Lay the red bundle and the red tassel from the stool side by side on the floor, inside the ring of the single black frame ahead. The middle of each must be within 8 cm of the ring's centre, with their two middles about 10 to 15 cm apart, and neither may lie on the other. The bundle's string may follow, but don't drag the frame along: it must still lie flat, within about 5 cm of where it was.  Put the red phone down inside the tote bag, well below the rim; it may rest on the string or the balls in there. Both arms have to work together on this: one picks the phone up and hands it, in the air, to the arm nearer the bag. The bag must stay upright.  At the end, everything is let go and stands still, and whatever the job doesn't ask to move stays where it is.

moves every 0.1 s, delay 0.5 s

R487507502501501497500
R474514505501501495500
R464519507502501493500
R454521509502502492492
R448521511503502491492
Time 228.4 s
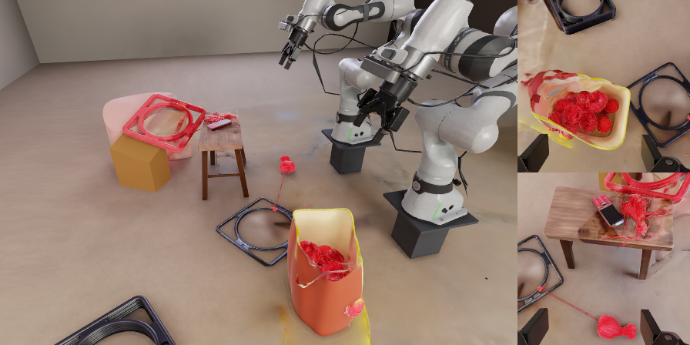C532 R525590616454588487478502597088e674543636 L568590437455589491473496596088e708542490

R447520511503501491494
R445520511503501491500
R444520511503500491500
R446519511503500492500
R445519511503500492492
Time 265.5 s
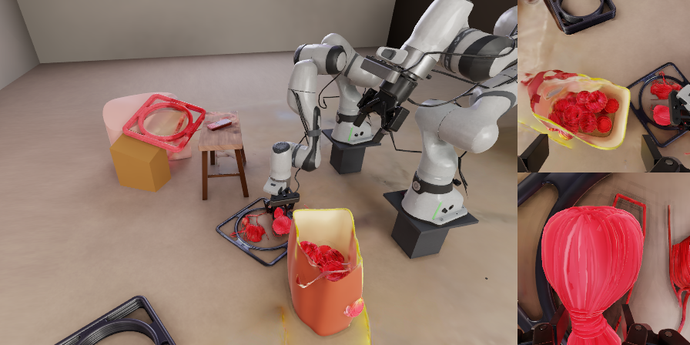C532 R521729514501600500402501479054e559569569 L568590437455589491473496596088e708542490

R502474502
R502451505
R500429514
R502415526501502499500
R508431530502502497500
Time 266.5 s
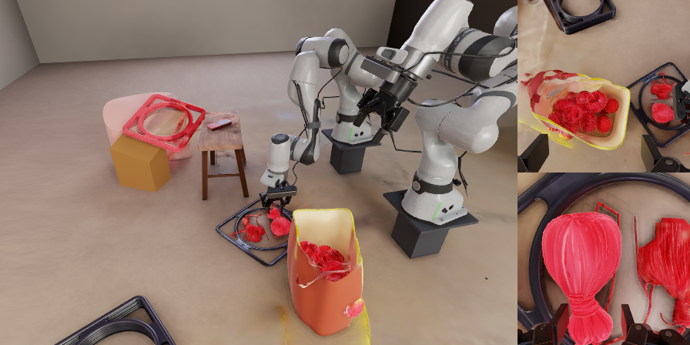C532 R515716513496600498402496480054e561561572 L568590437455589491473496596088e708542490

R511448555493511498500
R509444561492512498500
R505440568491513499505
R508454554494508500505
R508454555494508500500
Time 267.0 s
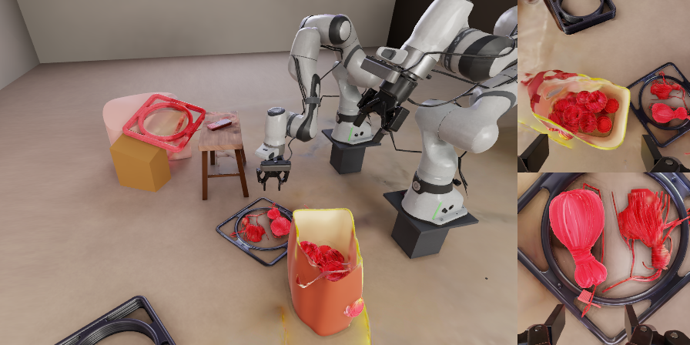C532 R512697527497600493400496494061e564543587 L568590437455589491473496596088e708542490

R507454555494509500500
R502449559492512500500
R495446567493513501505
R493446570493514501505
R492447569494513501505
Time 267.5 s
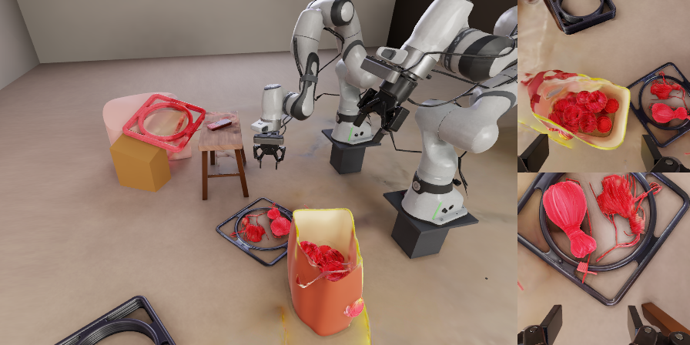C532 R509680545496599484401498513066e571530603 L568590437455589491473496596088e708542490

R491449565494512501500
R492456555494509501500
R492463547495507501500
R493469540495506501500
R498479527496503500500
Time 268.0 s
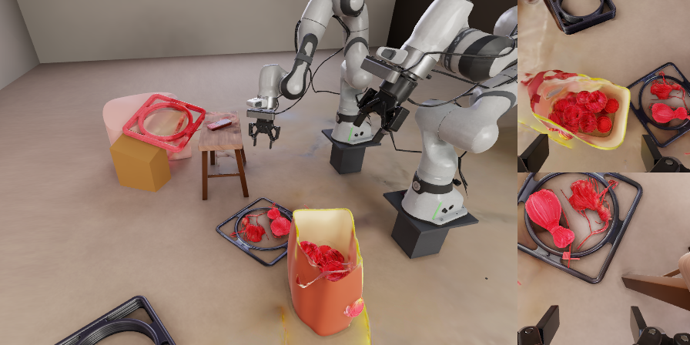C532 R501664565490596475406498533071e584521614 L568590437455589491473496596088e708542490

R495480523496503500500
R489479523495504501500
R484476526494505501500
R488480521494503500500
R486480522494503500500
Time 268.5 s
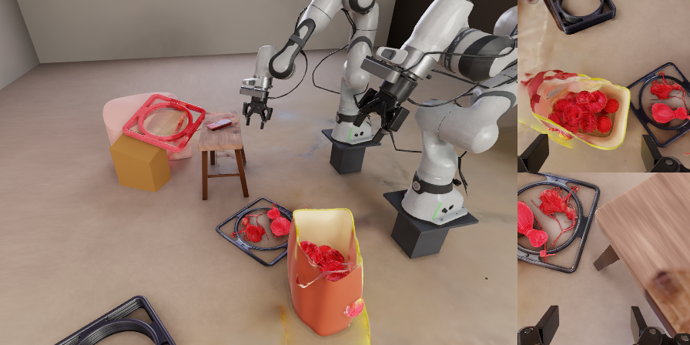C532 R493650585481594472412497548071e596517617 L568590437455589491473496596088e708542490

R483479522494504501500
R479478524494505502500
R484482518494503501500
R482483518494503501500
R479484519493504501500
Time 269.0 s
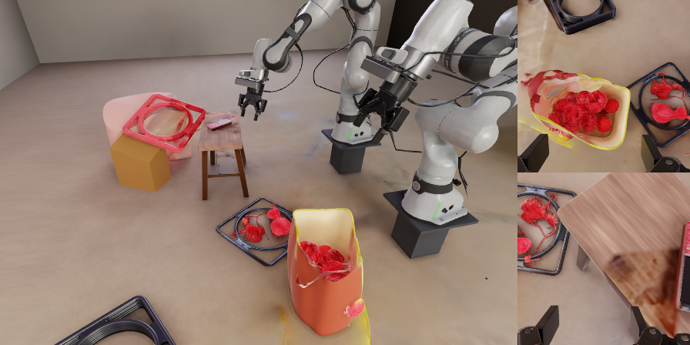C532 R485643595476593470417497556071e597517619 L568590437455589491473496596088e708542490

R474483522493505501500
R480488517493504500500
R475496514493504500500
R472503509493503500500
R470508507494503500500
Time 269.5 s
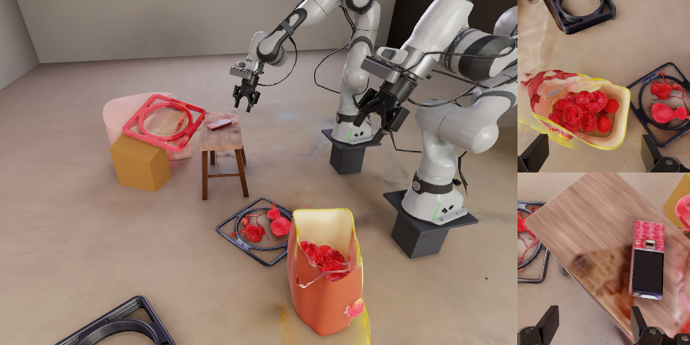C532 R477636605470590470423496564071e596517621 L568590437455589491473496596088e708542490

R477508504495502500500
R482512498496500500500
R488515493497499500500
R491515490
R492514489
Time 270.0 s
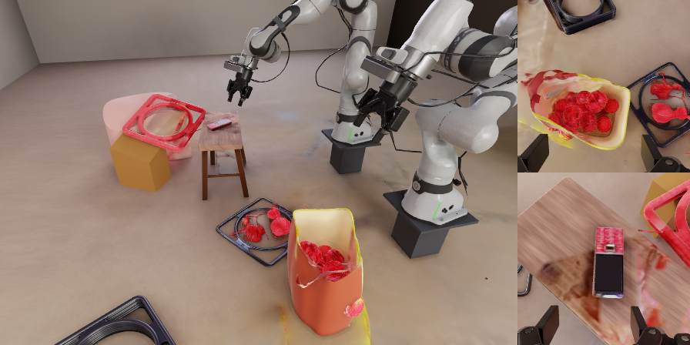C532 R467633613465588468429497571071e592518623 L568590437455589491473496596088e708542490

R493512488498498502500
R494510488498498502500
R495509489498498502500
R495509490499497502500
R495508490499497502500
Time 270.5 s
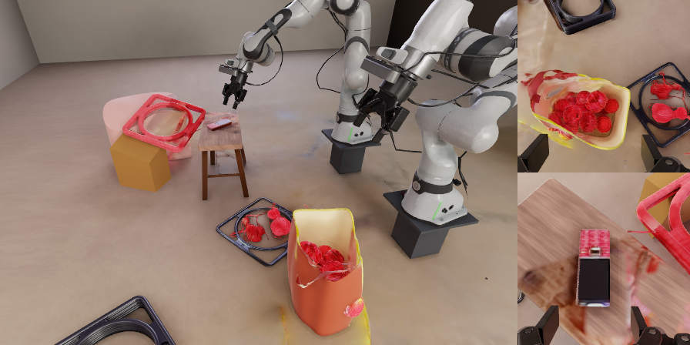C532 R461638614465588467431500572071e584520625 L568590437455589491473496596088e708542490

R496506491499497502500
R498504492499497502500
R499501493499497502500
R500500493499497502500
R500499493498497502500
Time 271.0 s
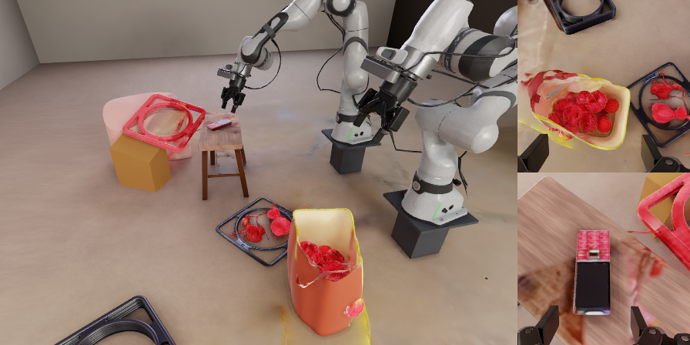C532 R459641612465588467432500573071e581522626 L568590437455589491473496596088e708542490

R500499493498497502500
R500500495
R501500497
hold
hold
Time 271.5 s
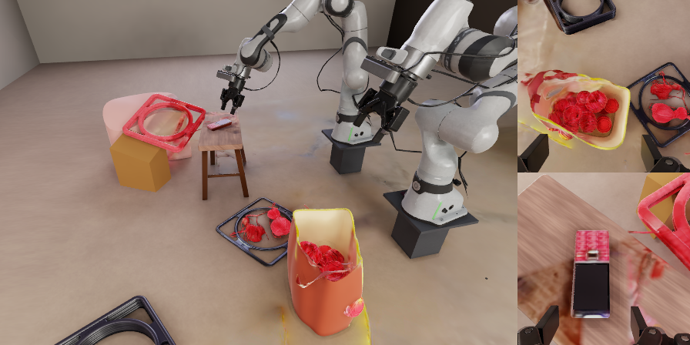C532 R459643612465588467431500573071e579523626 L568590437455589491473496596088e708542490

hold
hold
hold
hold
hold
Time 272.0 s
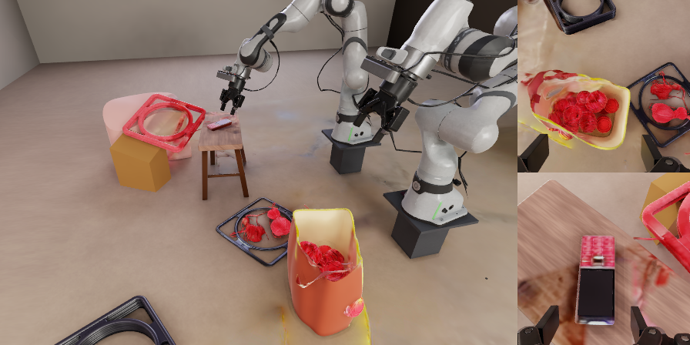C532 R458643610464587465430500571071e579523626 L568590437455589491473496596088e708542490

R498513496 L489502509500508501500
R496525493 L478503519501516502500
R493532490 L467505528502523503500
R489534490 L459507533503526503500
R487526491 L456508534503528503500
R486518493 L455507533503528502500
R488510495 L455506531503528502500
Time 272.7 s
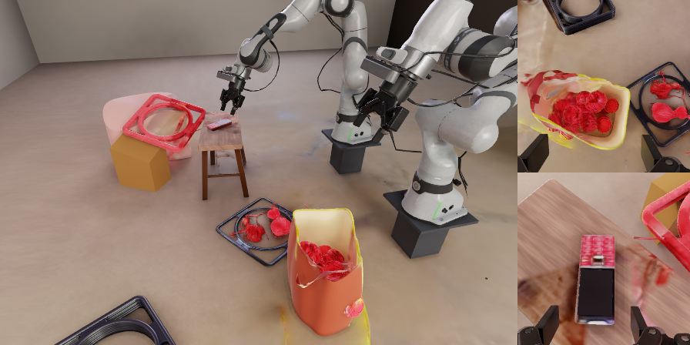C532 R459644610464586464430500571071e578523626 L567590437455589492476496597088e708542489

R490505497 L454505530503528503500
R493502498501500501460 L454505530502528503495
R494501498501500501460 L454506530502528503495
R495500498501500501460 L454506530502527503495
R496500499501500501460 L454506530502527503500
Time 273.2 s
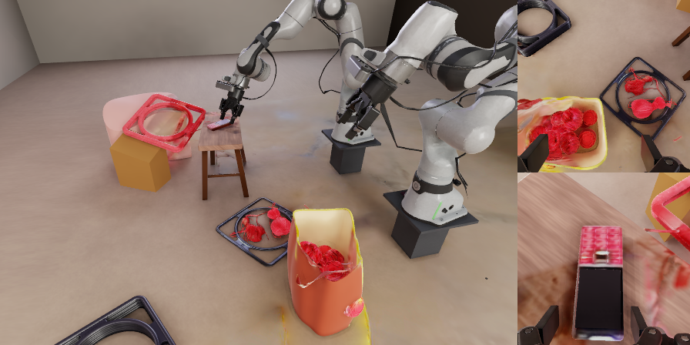C532 R457654607466587464430501571071e572527627 L555592449451587508507495600088e704536475

R496500499501501501460 L454506529502527503500
R496500499501500501460 L454506529502527503500
R499486495501500501460 L457505526501524503500
R501471492501500500460 L461505522501522503500
R504458490 L465504520500520502500
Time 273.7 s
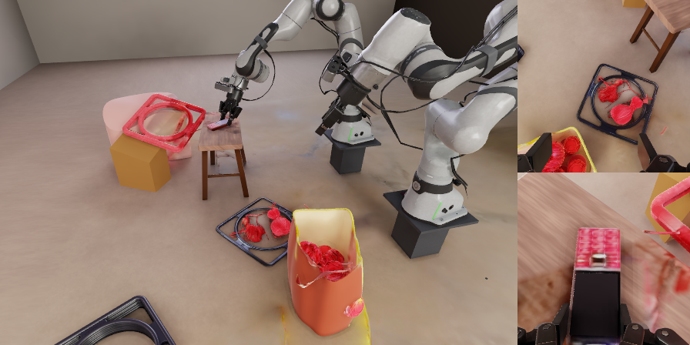C532 R456655606465587464430501571049e570528627 L542595461455585526540493591083e690527460

R507460494 L475502513501514501500
R516463484499496499490 L477502513501514501500
R525469477498491498490 L478502515501516501500
R532473470497487498490 L476503518502518501500
R536477464498485499490 L474504519501519501495
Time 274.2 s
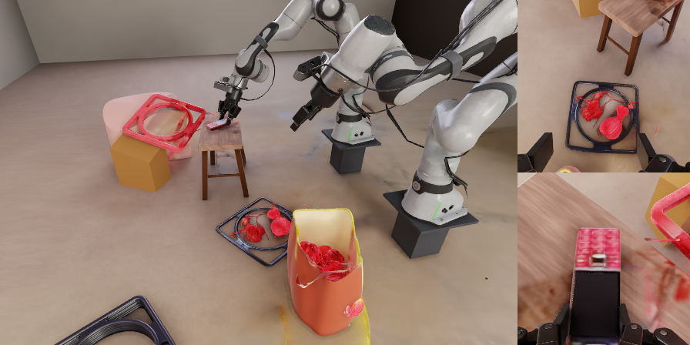C532 R454653604464586464429500570049e571527626 L529597472462583541566494575082e672521451

R538481460498485500490 L472504519501519500495
R540483458498485500490 L472504519501518500500
R535487469498488499490 L477503514500514500500
R534488470498489499490 L477504513500514501500
R534487470498489500490 L477504514500515501500
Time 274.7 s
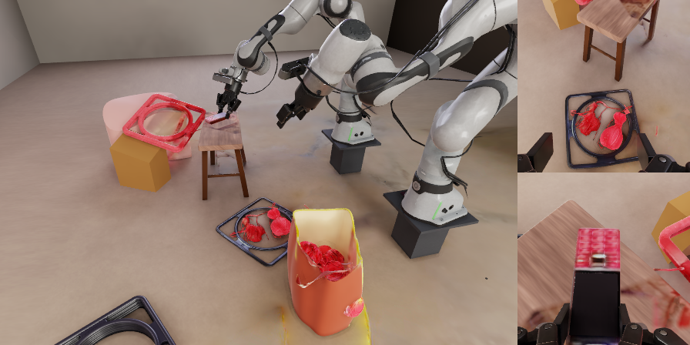C532 R456642596465585460424499565049e577524624 L521598478468582548579495561081e660519451

R536486465498488500490 L476503515501517501500
R532488472498490500490 L479503511500513501500
R532487470498490500490 L479504511500514501500
R533487469498490499490 L479505512500515501500
R535486465498489499490 L478506513500516501500
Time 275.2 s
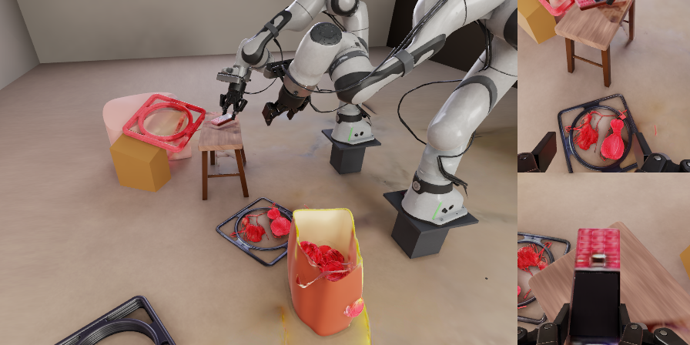C532 R463638581471583453415499552049e582522621 L513599485476581554589496545077e646517456

R531488472498491499490 L481506509499513501500
R532487471498489500490 L481507509499513501500
R533487470498488500490 L482507510499515501500
R535487466497486499490 L481507510500516501500
R530488474498489499490 L484506505500513501500
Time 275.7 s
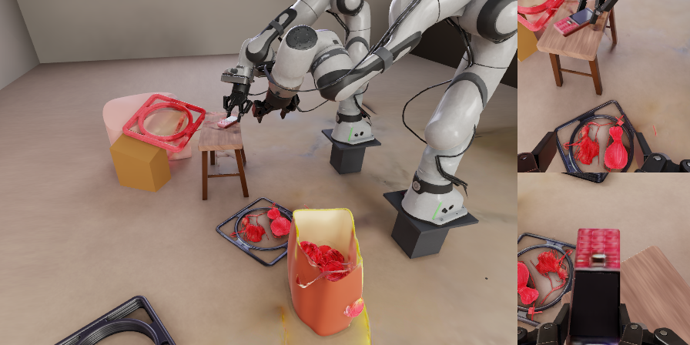C532 R470635568476582448409499541049e585520619 L507600491485579559596497529077e634517465

R530488472498489499490 L482509506499511501500
R530487470498488499490 L482511509500511501500
R531486467497487499490 L481511512500511501500
R526486472497489499490 L484511509500509500500
R523486475497491499490 L485514510500506500500
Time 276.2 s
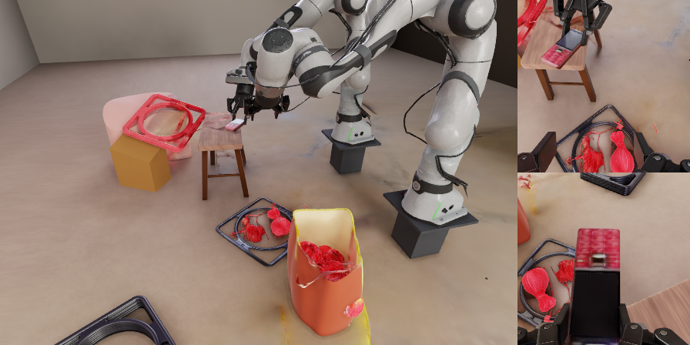C532 R478632554483580443404499528049e587520617 L502601497494579561599499512077e622520476

R520486479498492499490 L488516510501504500500
R518487481498493499490 L490515510
R517488484498493499490 L492513509
R515489487498494499490 L492511506
R514490490498495499490 L492508504
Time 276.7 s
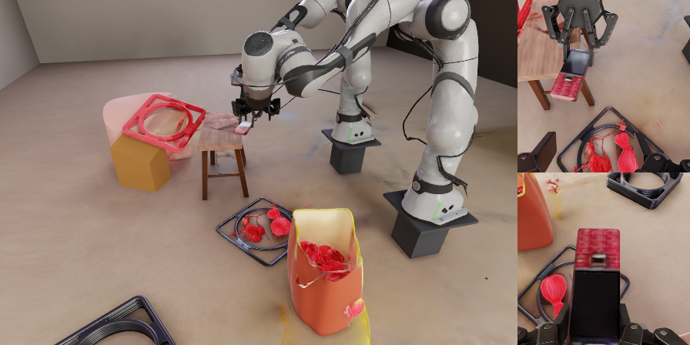C532 R486630542490579439401500515049e589519615 L497605502500579561600500499077e613524483

R512490492498496499490 L492507502
R512491492498496499490 L492507501
R512491492499496499490 L491507501
R512491492499496498490 L491508501
R511491494499497498490 L491507500
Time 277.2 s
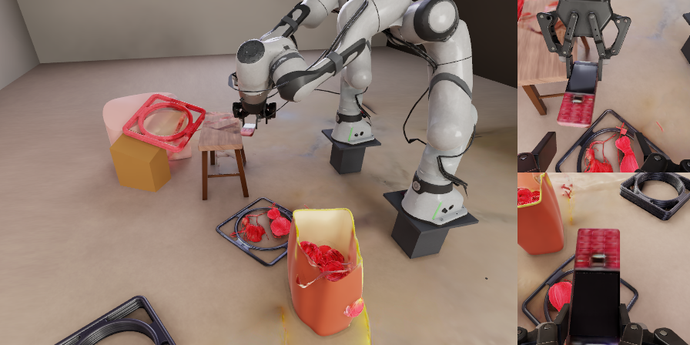C532 R490628535494578438400499508049e589519614 L496610507503579561600499496077e609527486

R509492497499497498490 L491505498
R508493500 L491503496
R507494501 L491502495
R507494502 L491501495
R507494502 L492501495
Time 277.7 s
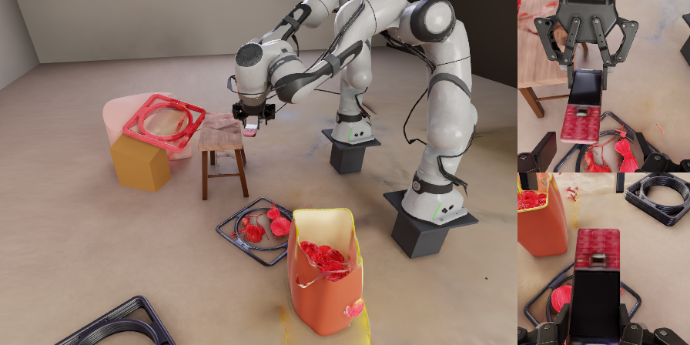C532 R491628531496577437400499505049e589519613 L495612510504579561600498496077e608528487

R505494503 L493502496
R503495504 L496502498
R502496504 L498501500
R501498504
R501501503
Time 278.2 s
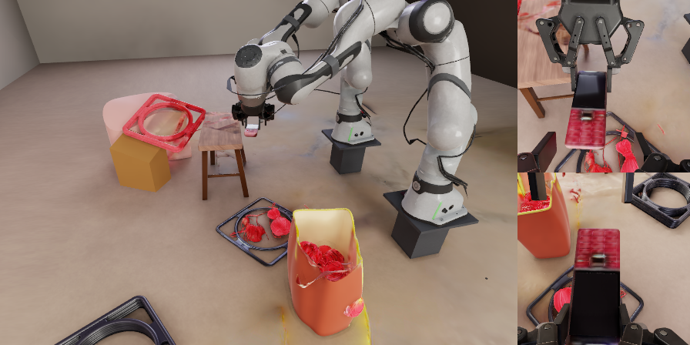C532 R492627530497577436400499504049e590519613 L495613510503579561600499496077e607528487

R501502502
R501503501
R502503501
R502503501
R501503501
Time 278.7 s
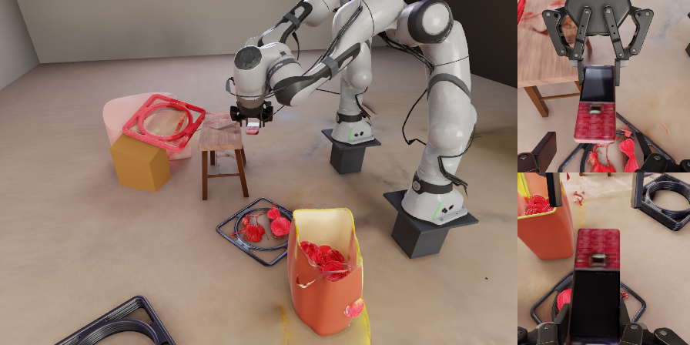C532 R493625530498576435400500503049e591519613 L493613509502579562600500497077e607529487

R501502501
hold
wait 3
L500508506501500499500
L500515511502500499500
L500520515503500499500
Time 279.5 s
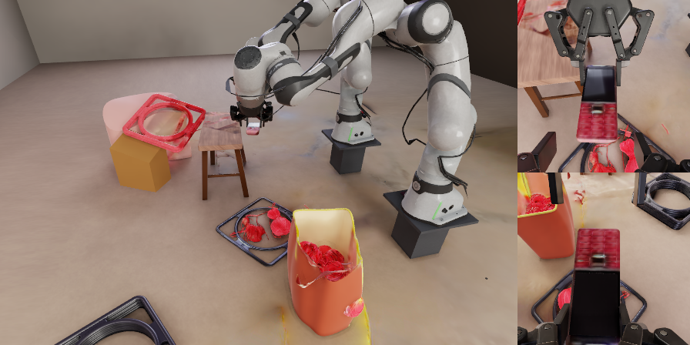C532 R494626531499577436400500503049e591519614 L493613509502579562600500496077e607529487

L500519512
L501518509
L501515507
L502512507
L502511507
L502511506
L502511506
L502511506
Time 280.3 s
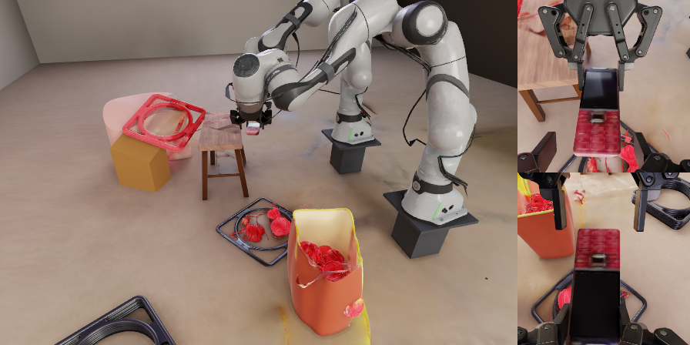C532 R494626531499577436400500503049e591519614 L493618514503578563600499497077e605530489

L502510506
L502507504
L502505502
L502504501501500500460
L502503500501500500460
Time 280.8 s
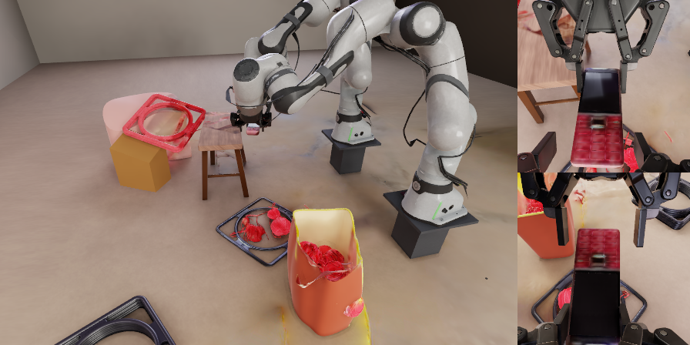C532 R494626531499577436400500502049e591519614 L493621516503577563600499497077e604531490

L502503500501500500460
L502502500500500500460
L501501500500500500460
L501500500500500501460
L501500500500500501460
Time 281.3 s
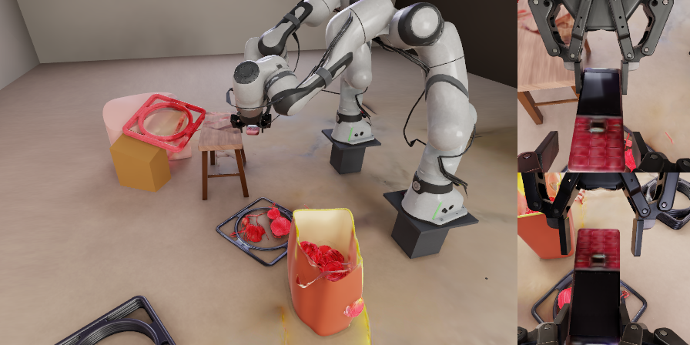C532 R494626531499577436400501503049e591519614 L493623517503577563600499497068e604531490

L501499500500500500460
hold
hold
hold
hold
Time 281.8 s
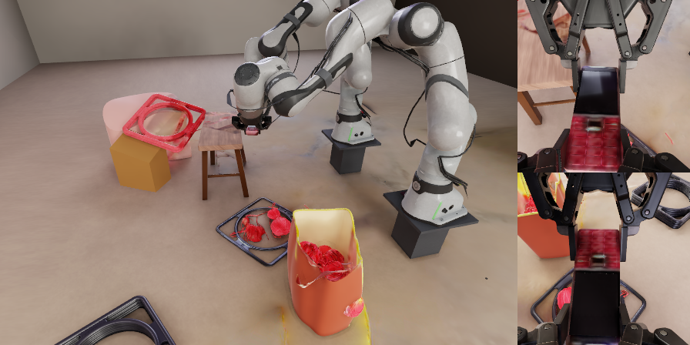C532 R493626531498577436400500503049e591519613 L493624518503577564600499497049e604531490

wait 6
R500500499500500500522
R500500499500500500522
R500500499500500500522
R500500500500500500516
R499500501500500500507
hold
hold
hold
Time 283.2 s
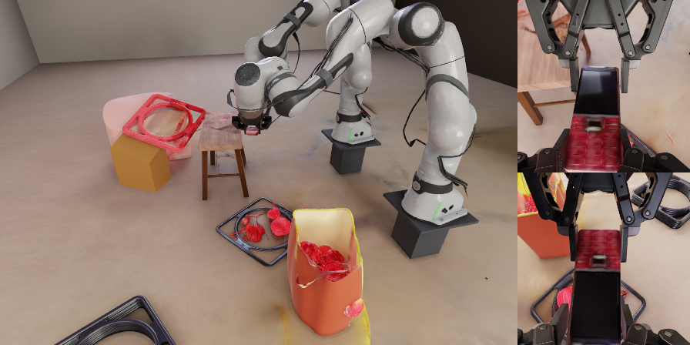C532 R494626531498577436400500503058e591519613 L493624518503577564600499497049e604531490

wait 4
R500489510
R501478520
R502471525
R504471527503500500500 L507502486499500500490
R506476526506500499500 L513504473498501499490
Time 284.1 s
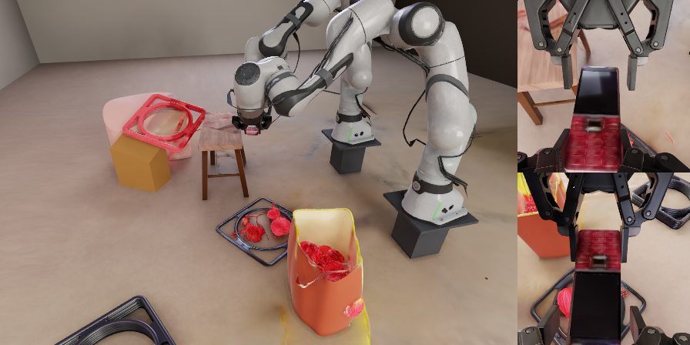C532 R494626531498577436400500503070e592519614 L493624517503577564600499496049e604531490

R509481523509499499500 L519505461497501499490
R509488517507499499500 L516502467
R508491515509499499508 L518502466498501500490
R507493515511499499508 L520502466498502500490
R506493516514499498507 L523504462497503500490
